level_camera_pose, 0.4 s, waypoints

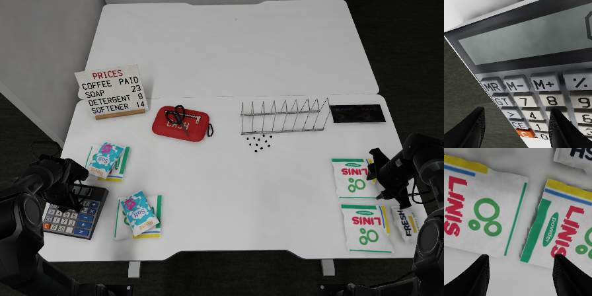R 418 737 275, 3 100 2, 22 1 -97, 51. L -509 805 257, -41 91 -8, 81 32 -49, 52. Camera 861, -2 88 48, 100 2 0
R605684319503600502522501403051 L373701314459591492581532451052

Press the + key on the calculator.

R616679311522597507533499406052 L384700304459591491581532451052
